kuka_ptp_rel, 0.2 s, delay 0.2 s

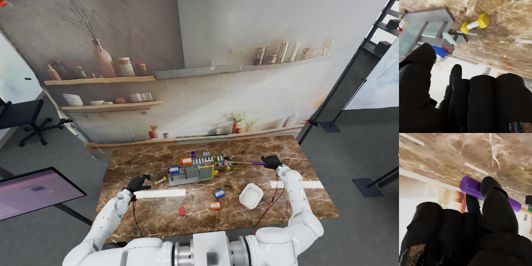R joints -66 -39 64 -52 -59 -30 -18, 561 -459 122, 27 51 -82, -96 11 -25, 18, tips 12 -129 205, 18 -157 188, -24 -127 100, -12 -129 91, 9 -120 82. L joints 86 -21 -56 -82 6 -23 14, 460 349 144, 16 -80 -58, 98 19 0, 37, tips -30 120 204, -17 161 197, -28 125 101, -16 122 93, 2 118 86. Camera -85 28 1237, 66 -3 -75, -7 -100 -2

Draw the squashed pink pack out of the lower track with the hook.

R: PTP_REL {A1 -0.37, A2 0.62, A3 0.40, A4 0.82, A5 0.34, A6 -0.13, A7 -0.45}
R: GRIP(0.0)
L: GRIP(39.9)
